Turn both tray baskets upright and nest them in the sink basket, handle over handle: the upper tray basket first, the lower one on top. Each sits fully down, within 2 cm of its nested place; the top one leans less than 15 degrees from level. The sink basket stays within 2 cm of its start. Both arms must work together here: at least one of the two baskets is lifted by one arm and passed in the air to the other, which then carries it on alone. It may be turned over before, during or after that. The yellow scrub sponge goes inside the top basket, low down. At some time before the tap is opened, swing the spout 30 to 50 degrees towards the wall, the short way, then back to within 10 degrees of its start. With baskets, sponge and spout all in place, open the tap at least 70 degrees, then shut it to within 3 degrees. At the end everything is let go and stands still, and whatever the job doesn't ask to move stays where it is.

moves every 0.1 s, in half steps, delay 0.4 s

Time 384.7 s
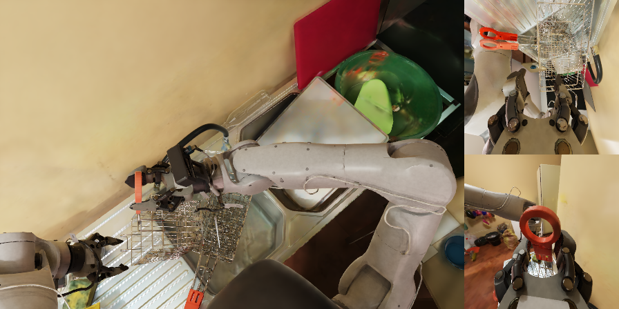C565 R446656305406482470468504595049e578638310 L430714284554583517479494597053e442635215

R499492502
R499492502
R499494502
hold
hold
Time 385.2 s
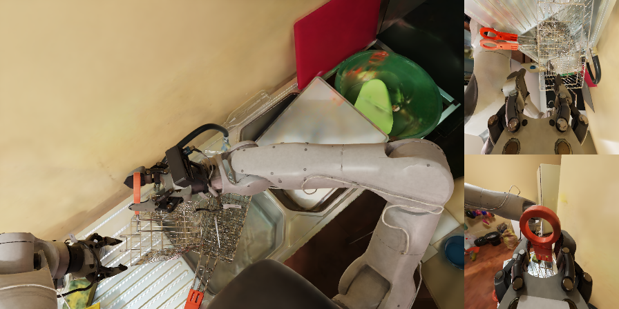C565 R446656305406482470468504595048e577638310 L430714284553583517478494597053e443635215

hold
hold
L511514501
L521526503
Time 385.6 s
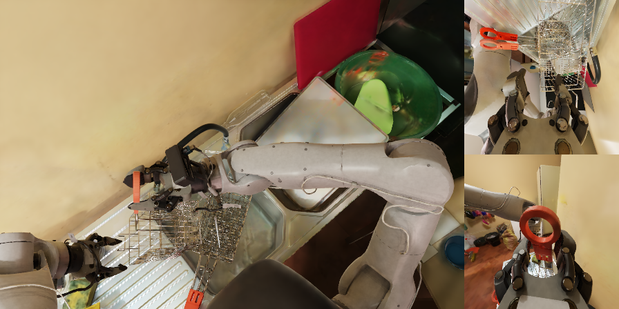C565 R446655305407481470468504595048e577638310 L430714284553583517478494597053e443635216

L536542502497502498500
L541546505497502496500
L530534503
L525530500e521502528
L526530503499502497500e525502530
L526534499
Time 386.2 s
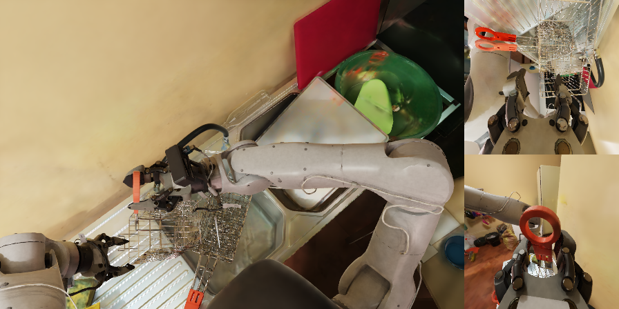C565 R446655305407481470468504595048e577638310 L435720286554583517478494597053e445634217

L517526498
L514522499
L513518501498502499500
L514518499e514506520
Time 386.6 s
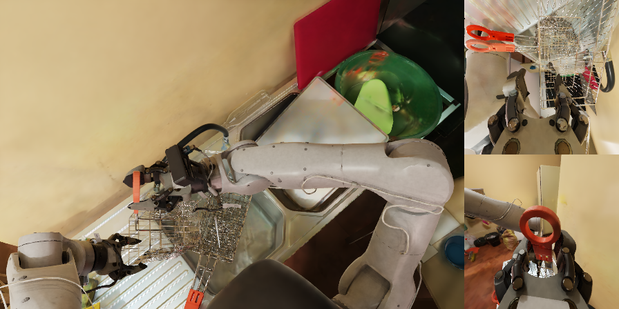C565 R446655305407481470468504595048e577638310 L440725287555582516478495597053e448635221

L513516501e516504520
L510516499
L510514499
L510514499499502497500
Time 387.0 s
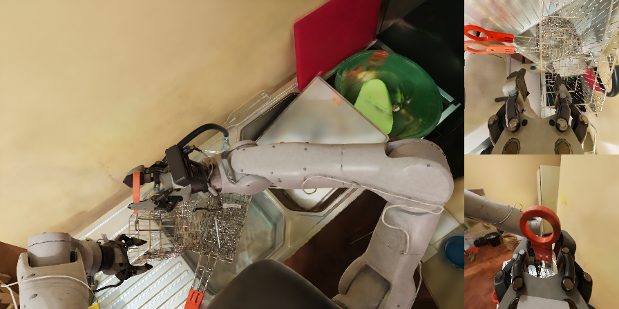C565 R446655305407481470468504595048e577638310 L443728287556582516479495598053e449635223

L507512499
L504508500e506504510
Le509500508
hold
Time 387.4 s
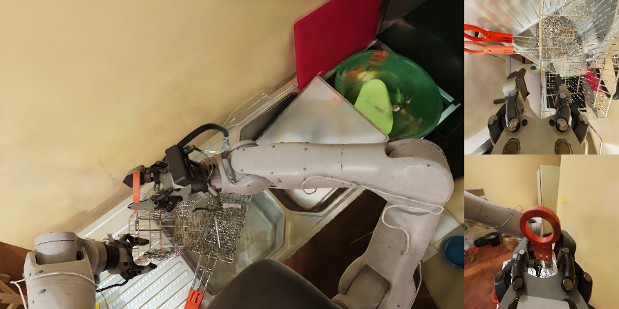C565 R446655305407481470468504595048e577638310 L445730287556582515479496598053e451636226

hold
hold
L501502498500500500460
L501500498500500500460
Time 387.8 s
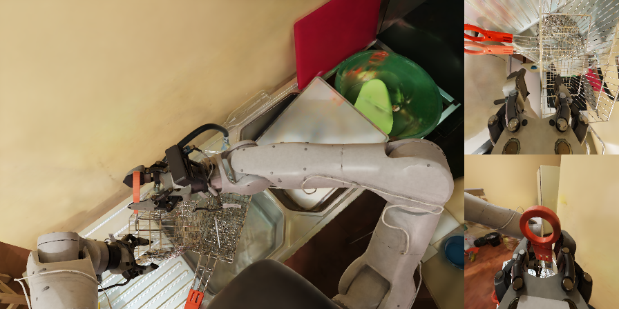C565 R446655305407481470468504595048e577638310 L445731287556581515480496598053e452636227

L501500498500500500460
L500500500500500500478
L500500500500500500493
hold
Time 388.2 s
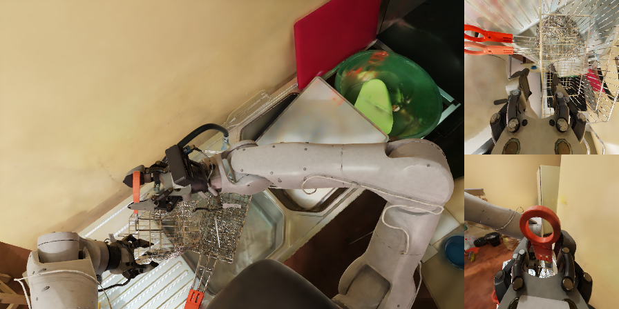C565 R446655305407481470468504595048e577638310 L445731287557581515480496598022e452637227

hold
hold
hold
hold
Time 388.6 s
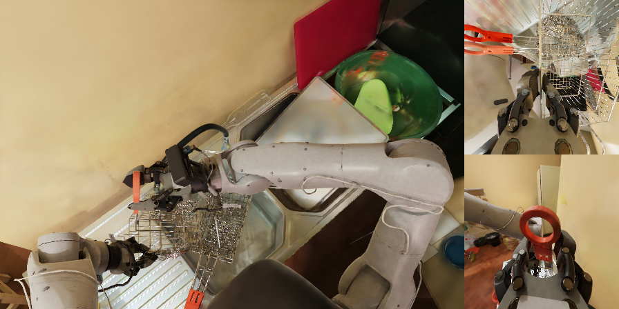C565 R446655305407481470468504595048e577638310 L445731287557581515480496598003e452637227

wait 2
R500500500500500500536
R500500500500500500536
R500502500500500500531
R501506498501500498511 L501496503
R501506498 L501496503
R501506498 L501496503
R500504500
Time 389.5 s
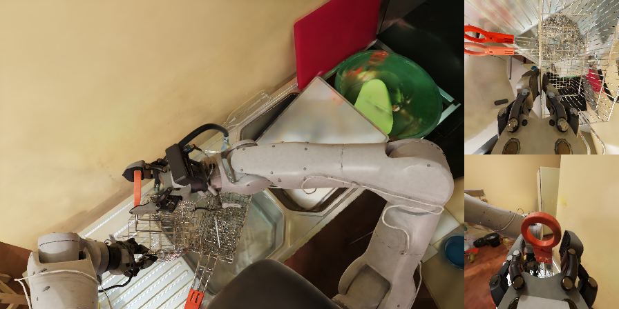C565 R446654305407480470469504595082e577638310 L445732286556581514480497598003e452637227

hold
R518508508498500499500
R535514515497502498500
R552522527494504494500
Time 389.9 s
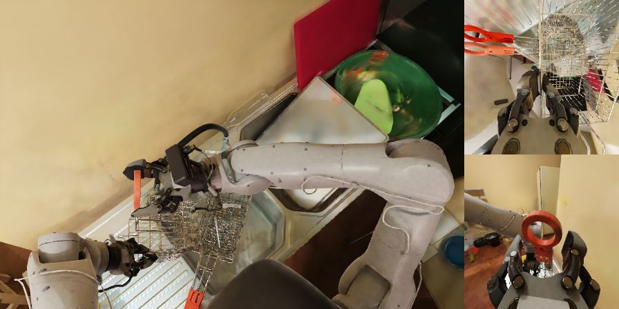C565 R446655305407481470469504595083e578638310 L445732287556581514480497598003e452637227

R558526531494506494500
R540514523495506497500e549522511
R534520521492506493500e547524510 L500498496506508501498
R542528528490508490500 L499496493512514502498
